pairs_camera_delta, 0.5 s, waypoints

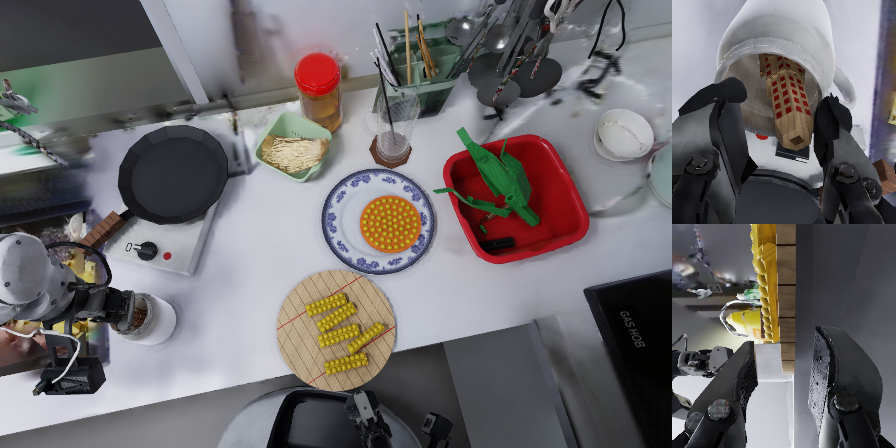R 41 300 780, -37 -88 30, -1 33 94, 30. L -344 140 699, 10 38 92, -99 7 8, 34. Camera 841, 0 -33 -95

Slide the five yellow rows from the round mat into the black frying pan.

R: position x=-10 y=-29 z=+11 rotation rx=+0.2 ry=+0.2 rz=+0.0 grip=+1 | L: position x=-3 y=-9 z=-24 rotation rx=+0.3 ry=+0.2 rz=+0.4 grip=+4
